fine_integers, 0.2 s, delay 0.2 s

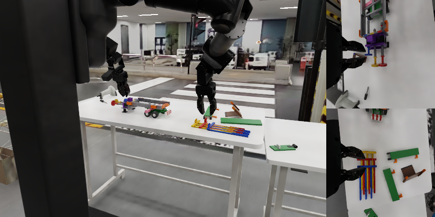R 371 -403 86, 28 -3 -96, -10 -99 0, 31. L 528 160 95, 34 -4 -94, 11 99 0, 20. Camera -728 -628 412, 89 37 -27, 39 -92 0
37052,-40287,8594,30860,-1601,4508,3136,52787,15997,9500,1500,27938,-252,1986

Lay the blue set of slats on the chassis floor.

36423,-41543,7551,30861,-1587,4304,3250,52792,15999,9493,1494,27939,-246,1976
